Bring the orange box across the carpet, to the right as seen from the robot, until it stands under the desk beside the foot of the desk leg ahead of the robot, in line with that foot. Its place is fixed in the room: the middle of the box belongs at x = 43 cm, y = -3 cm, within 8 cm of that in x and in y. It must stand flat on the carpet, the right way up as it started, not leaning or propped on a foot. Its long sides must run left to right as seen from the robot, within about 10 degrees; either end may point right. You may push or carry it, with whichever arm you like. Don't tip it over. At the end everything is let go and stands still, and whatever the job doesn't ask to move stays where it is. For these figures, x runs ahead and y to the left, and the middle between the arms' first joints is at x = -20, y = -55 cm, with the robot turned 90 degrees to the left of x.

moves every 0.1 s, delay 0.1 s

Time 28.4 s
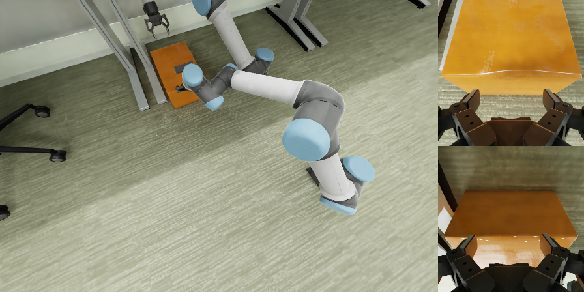C571 R410649499522585452591500542085 L461649392474579555590500543085

hold
hold
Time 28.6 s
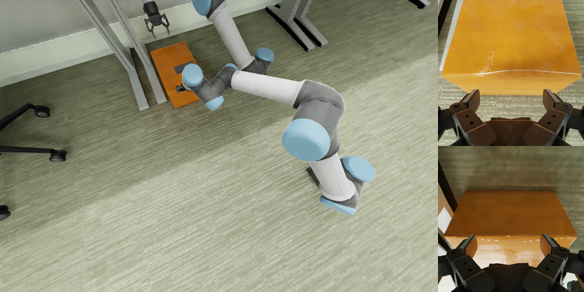C571 R410649499522585452591500542085 L461649392474579555590500543085

done
